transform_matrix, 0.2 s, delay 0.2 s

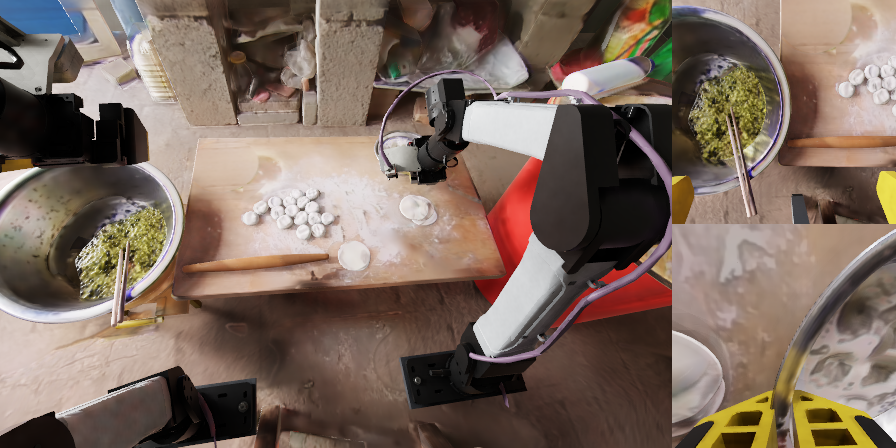R 415 -239 61, 33 2 -94, 94 2 33, 5. L 273 272 314, 44 -1 -90, 1 -100 1, 94. Camera -10 39 601, 49 -13 -86, -13 -99 7
right matrix: -0.027 0.943 0.332 0.415 1.000 0.022 0.018 -0.239 0.010 0.333 -0.943 0.061; gripper: 0.005
left matrix: 0.897 0.006 0.442 0.273 0.011 -1.000 -0.010 0.272 0.442 0.014 -0.897 0.314; gripper: 0.094

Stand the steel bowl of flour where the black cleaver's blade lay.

right matrix: 0.080 0.912 0.403 0.425 0.997 -0.070 -0.038 -0.279 -0.007 0.404 -0.915 0.060; gripper: 0.000
